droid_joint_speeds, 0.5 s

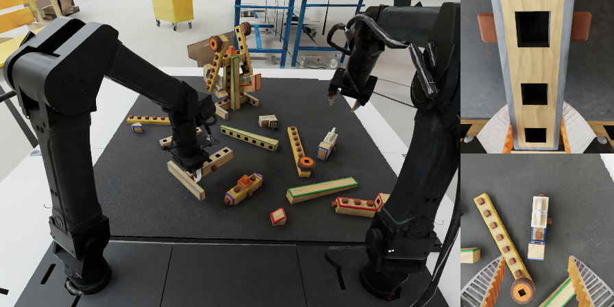R joints 3 104 94 -60 6 26, 420 -310 213, 34 -11 -93, -47 -88 -7, 56. L joints -29 105 63 -45 0 17, 279 119 61, 3 -4 -100, -73 -68 0, 31. Camera -218 11 557, 77 0 -64, 1 -100 1

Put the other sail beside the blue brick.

[0.00, 0.00, 0.00, 0.00, 0.00, 0.00, 0.38, 0.00, 0.01, 0.01, 0.00, -0.01, 0.00, 0.78]
